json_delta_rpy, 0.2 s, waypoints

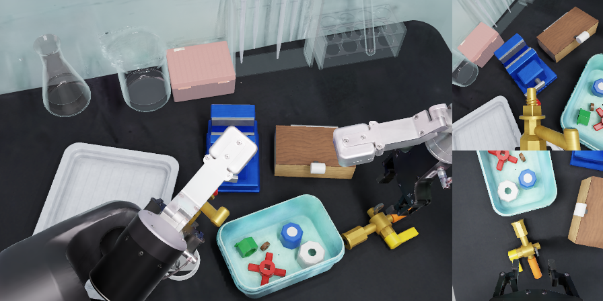R 446 -234 119, 6 23 -97, 100 -1 6, 42. L 451 71 114, 55 -17 -82, -67 -68 -30, 35. Camera 98 59 852, 52 -8 -85, -15 -99 0

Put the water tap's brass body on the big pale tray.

{"right": {"position": {"x": -2.8, "y": 8.5, "z": -9.4}, "rotation": {"roll": -2.3, "pitch": 0.5, "yaw": 3.5}}, "left": {"position": {"x": 3.4, "y": 31.9, "z": -8.2}, "rotation": {"roll": 0.2, "pitch": 0.0, "yaw": 2.2}, "grip": 0.30}}
